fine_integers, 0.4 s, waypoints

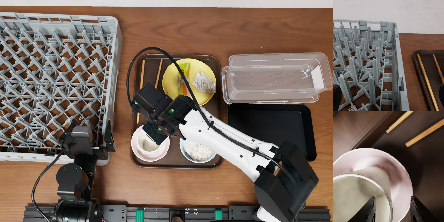R 249 64 102, 13 24 -96, 74 -67 -7, 31. L 244 241 155, 99 -2 -16, -2 -100 4, 91. Camera 26 34 896, 33 0 -94, 1 -100 0
24945,6373,10224,-27113,-11838,-3178,3097,24371,24097,15503,23599,204,20141,9140

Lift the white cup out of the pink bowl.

24508,5847,8621,-27365,-11579,-2914,3028,24371,24096,15509,23597,204,20143,9140
